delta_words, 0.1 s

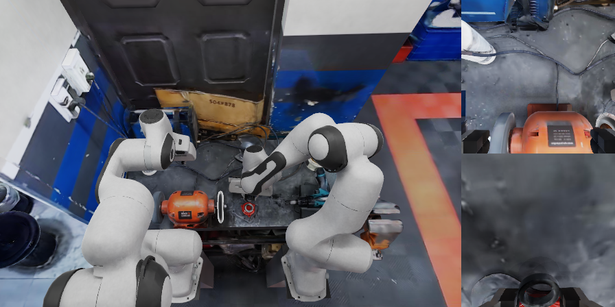R 66 1151 421, -4 91 -41, 99 -1 -12, 31. L -248 862 463, -2 100 -1, 100 2 1, 78. Camera 1181, -2 87 50, 100 2 0

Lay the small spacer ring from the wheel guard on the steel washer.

R right 5 down 7 away 9 tipaway 3 close 8
